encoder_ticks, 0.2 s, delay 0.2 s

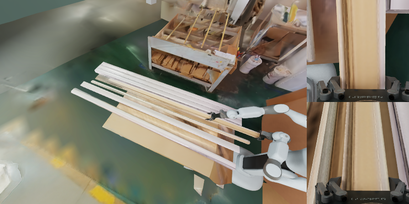R joints 16 75 -88 44 125 -26 21, 795 -162 76, 58 4 -81, 7 -100 -1, 79. L joints 10 -83 62 -105 -152 -12 -72, 209 -214 76, -5 -34 -94, 4 -94 33, 74. Camera 1179 606 1304, 23 -45 -86, -88 -47 1
2228,2902,1049,2551,3475,1756,2288,79,2162,1098,2754,855,324,1910,1224,74

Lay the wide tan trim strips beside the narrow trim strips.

2209,2921,1046,2507,3463,1767,2269,38,2168,1107,2762,872,323,1919,1227,33
